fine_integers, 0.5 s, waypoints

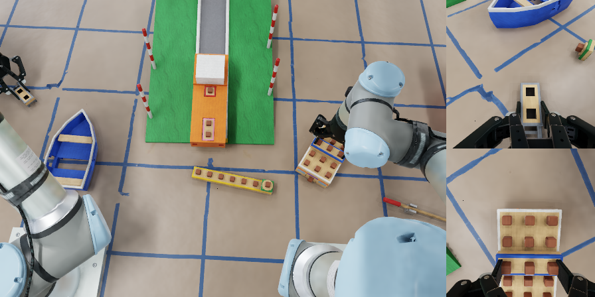R 365 -325 67, -3 2 -100, -50 -86 0, 78. L 519 582 21, -38 -47 -80, -77 63 0, 32. Camera -4 -44 900, 39 1 -92, 5 -100 1
36537,-32500,6698,-30215,8162,502,7758,51861,58233,2102,10852,-22884,3638,3160

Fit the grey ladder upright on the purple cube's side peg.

36392,-32429,6558,-30259,8057,510,3791,51861,58233,3702,10771,-22994,3544,0
